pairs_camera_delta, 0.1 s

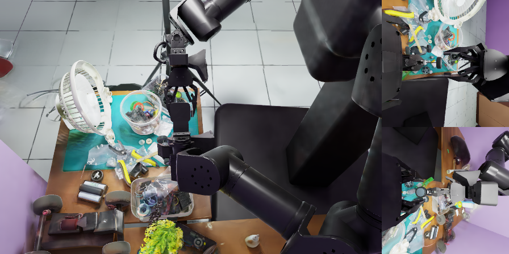R -26 -36 878, 5 99 9, -100 5 -3, 51. L -26 46 883, -4 -16 99, 100 -5 4, 1. Camera 889, 0 -53 -85

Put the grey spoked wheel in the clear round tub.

R: position x=-1 y=+6 z=+1 rotation rx=-0.1 ry=+0.0 rz=+0.2 grip=-1 | L: rotation rx=+0.0 ry=+0.1 rz=+0.0 grip=-1
